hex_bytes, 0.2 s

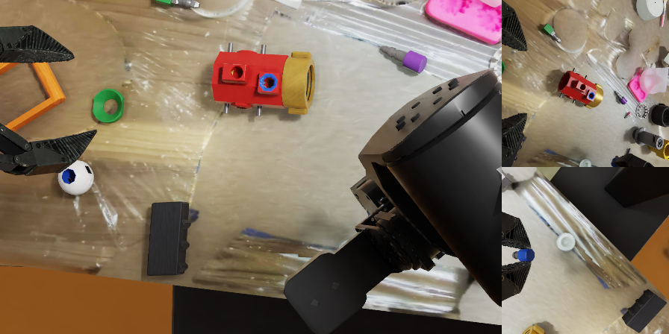R -81 819 27, -28 96 0, -60 -18 78, 15. L -357 750 141, 54 82 18, 32 0 -95, 77. Camera 901, -25 96 9, 97 25 0

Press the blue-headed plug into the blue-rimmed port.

81A8BC7E571F8E8947FFF8008008008008008002ED
